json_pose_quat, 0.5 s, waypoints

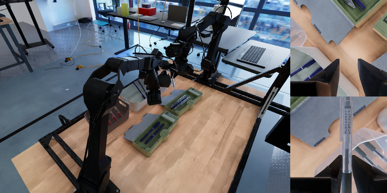R 114 -189 132, 21 9 -97, 67 71 21, 10. L 92 9 135, 1 -39 -92, -64 70 -31, 20. Camera -258 517 629, 49 -59 -64, -77 -63 0
{"right": {"position": [0.114, -0.189, 0.132], "rotation": [0.079, 0.372, 0.921, 0.082], "gripper": 0.010}, "left": {"position": [0.092, 0.009, 0.135], "rotation": [0.062, 0.335, -0.920, 0.191], "gripper": 0.020}}

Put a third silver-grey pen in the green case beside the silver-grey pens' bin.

{"right": {"position": [0.056, -0.166, 0.113], "rotation": [0.022, 0.510, 0.854, 0.098], "gripper": 0.000}, "left": {"position": [0.153, -0.005, 0.125], "rotation": [0.011, 0.177, -0.965, 0.195]}}
